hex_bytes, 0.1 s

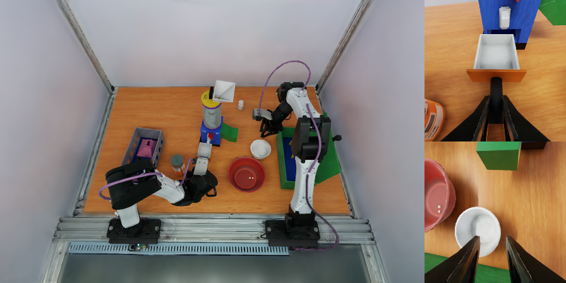R 213 867 554, -47 86 -21, 2 24 97, 30. L -59 927 417, 11 50 86, 99 4 -15, 15. Camera 966, -1 86 51, 100 1 0

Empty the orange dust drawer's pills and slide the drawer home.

800800800800800800ADC8018048017F77FE7F5E7C
